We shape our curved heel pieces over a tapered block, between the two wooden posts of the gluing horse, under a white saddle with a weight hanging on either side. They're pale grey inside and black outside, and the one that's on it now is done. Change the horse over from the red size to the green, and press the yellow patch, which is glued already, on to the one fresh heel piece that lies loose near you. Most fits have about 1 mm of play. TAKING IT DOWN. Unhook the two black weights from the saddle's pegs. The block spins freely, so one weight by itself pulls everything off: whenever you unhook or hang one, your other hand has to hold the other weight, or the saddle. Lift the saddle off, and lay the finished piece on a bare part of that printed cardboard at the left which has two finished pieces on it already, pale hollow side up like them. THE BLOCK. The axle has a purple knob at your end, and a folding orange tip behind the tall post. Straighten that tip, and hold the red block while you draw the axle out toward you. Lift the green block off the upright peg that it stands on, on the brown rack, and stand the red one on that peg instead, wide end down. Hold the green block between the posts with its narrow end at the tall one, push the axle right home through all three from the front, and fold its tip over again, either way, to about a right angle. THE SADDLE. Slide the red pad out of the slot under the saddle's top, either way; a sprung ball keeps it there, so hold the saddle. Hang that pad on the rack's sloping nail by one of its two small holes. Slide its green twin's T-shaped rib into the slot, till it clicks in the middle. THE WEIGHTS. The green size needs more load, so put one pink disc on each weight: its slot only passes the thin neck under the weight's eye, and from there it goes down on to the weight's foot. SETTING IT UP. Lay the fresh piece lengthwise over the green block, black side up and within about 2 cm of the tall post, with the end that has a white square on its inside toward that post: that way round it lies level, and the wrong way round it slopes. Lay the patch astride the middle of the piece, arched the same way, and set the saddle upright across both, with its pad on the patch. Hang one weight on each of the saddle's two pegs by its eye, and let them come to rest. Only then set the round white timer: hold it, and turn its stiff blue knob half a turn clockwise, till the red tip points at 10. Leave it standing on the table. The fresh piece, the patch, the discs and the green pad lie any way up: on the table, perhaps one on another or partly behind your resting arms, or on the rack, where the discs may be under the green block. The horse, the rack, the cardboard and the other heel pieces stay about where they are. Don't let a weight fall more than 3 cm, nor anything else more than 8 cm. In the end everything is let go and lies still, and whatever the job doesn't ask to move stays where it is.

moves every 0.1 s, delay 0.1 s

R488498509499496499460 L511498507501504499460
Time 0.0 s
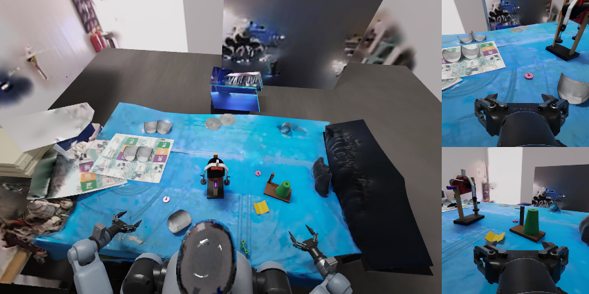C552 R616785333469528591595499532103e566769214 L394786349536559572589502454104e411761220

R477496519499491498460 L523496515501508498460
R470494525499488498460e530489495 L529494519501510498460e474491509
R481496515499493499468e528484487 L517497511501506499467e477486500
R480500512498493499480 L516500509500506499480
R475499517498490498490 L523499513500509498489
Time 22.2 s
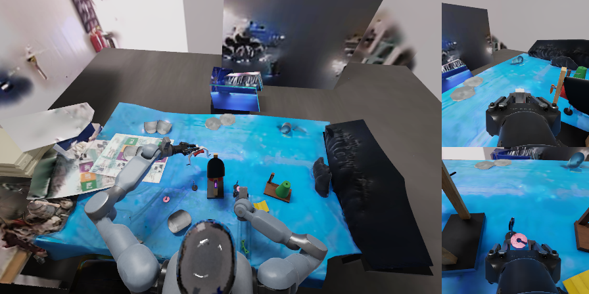C552 R544803398505571570600500492040e613749291 L476755445579541546550501413020e385715326

Re504493503 L485514508
Re504493503 L483520508500500500490
L476529510498498501490
L482519508
L487514506
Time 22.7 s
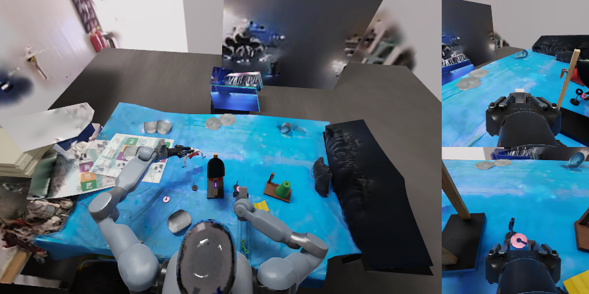C552 R544803398505571570600500492040e613748292 L467765449578542547551500414020e387718327

L490514505
L489518505
L490513504499499501490
L495509503
L498507502e504509500
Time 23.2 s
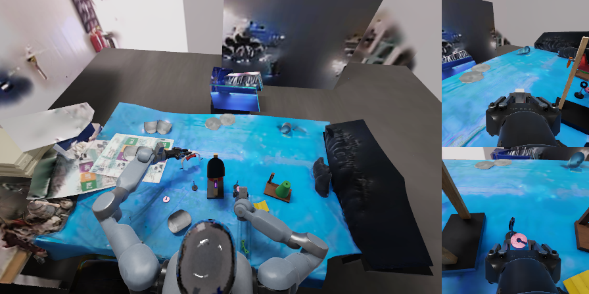C552 R544803398505571570600500492040e613748293 L464772450577543547552500414020e389721328

Re503495502 L500507502e504510500
Re503494502 L499503502
L499501502
L499501502
L500502502
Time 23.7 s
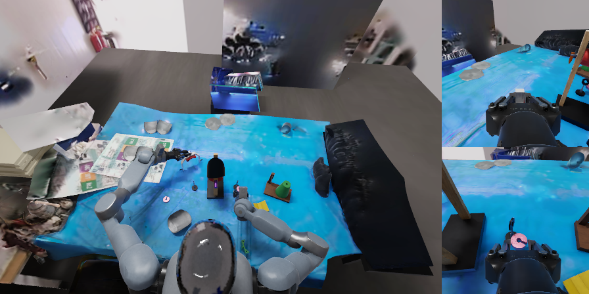C552 R544803398505571570600500492040e614747293 L464776450577543546552500414020e390723328

L500503502
L500502502
L500501501
hold
hold
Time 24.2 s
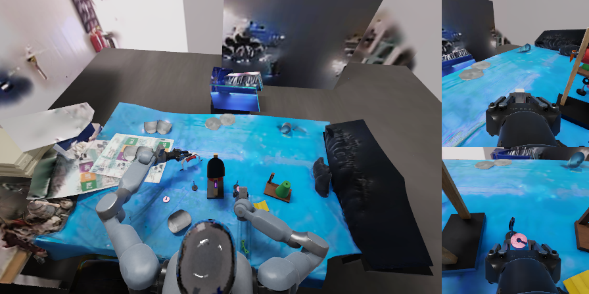C552 R544803398505571570600500492040e614747294 L464777450578543547551500414020e391724329

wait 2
R498499504500500501504
R497499507
R496498510
R495498510
R495499511
R495500510
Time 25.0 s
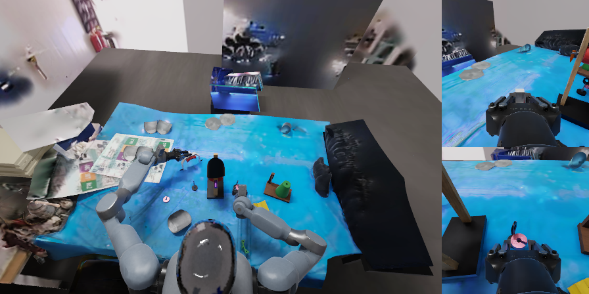C552 R543803402505571570600501492040e612747296 L464777451578542547552500414020e391724329

R495499510
R495499510
R496501508
R498504506
R499506503
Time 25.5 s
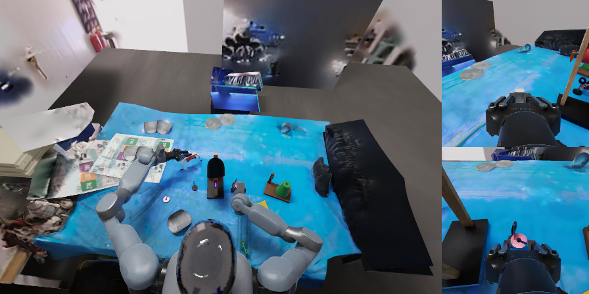C552 R541804405505572570600501492040e609748299 L464777451578542547552500414020e391724329

R499508502
R499509500
R499510499e500499501
R499507499
R500505500
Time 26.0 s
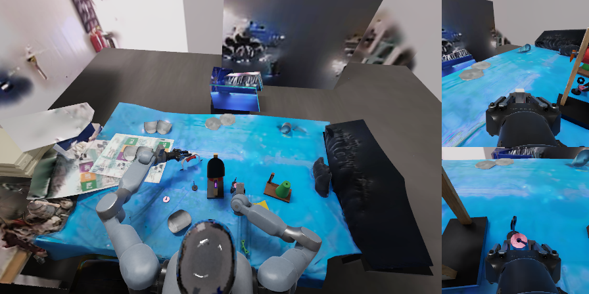C552 R540807406505572570600501492040e609748299 L464777451578542547552500414020e391724329

R500506501
R500508500
R500506499
R499503499
hold
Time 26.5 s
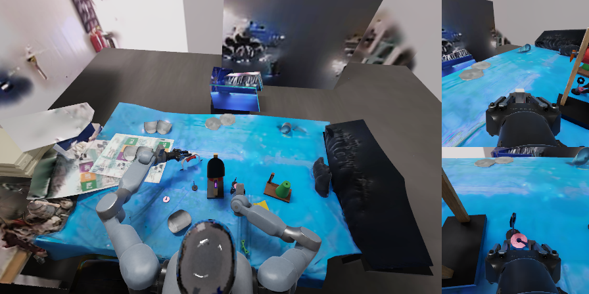C552 R541809406505572570600501492040e610748298 L464777451578542547552500414020e391724329

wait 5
R504496493
R507493485
R507492483500492501500
R503493485499484501500
R506495489499482499500
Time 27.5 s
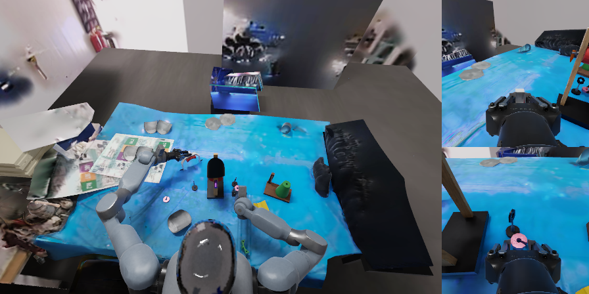C552 R543808400496572569600502503040e615744294 L464777451578542547552500414020e391724329

R502495492500481500500
R503496493500481500500
R505498493499482499500
R504498493499482500500
R506498494499482500500
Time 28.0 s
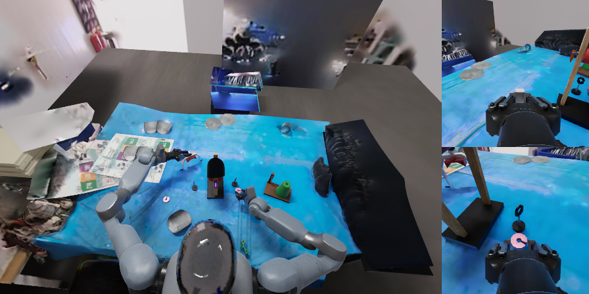C552 R542806396472572563592503538040e626731287 L464777451578542547552500414020e391724329

R507499494500482499500
R506498494500482499500
R506499493499482500500e507479501
R507498495500482500500e505481503
R508499496501482499500
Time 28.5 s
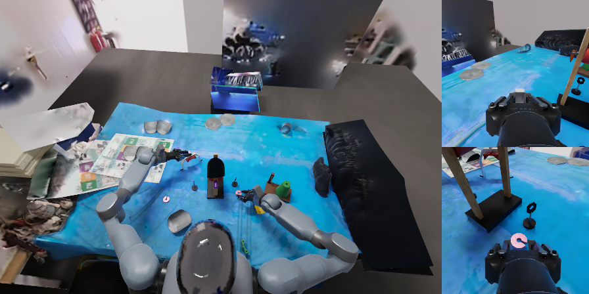C552 R542806391451573549574504568040e630722286 L464777451578542547552500414020e391724329

R507500495500482500500
R506500494500483500500
R507499495501483500500
R505500494501482500500
R506500495501482500500
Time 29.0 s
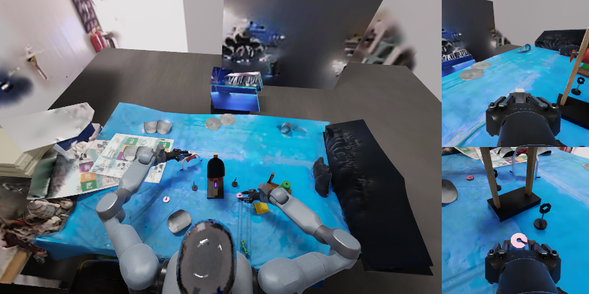C552 R543806386437572530546503589040e630718289 L464777451578542547552500414020e391724329

R506500494501482500500
R506500494501482500500
R505501494501483500500
R505501494501483500500e491508514
R505501493501482501500e490509515
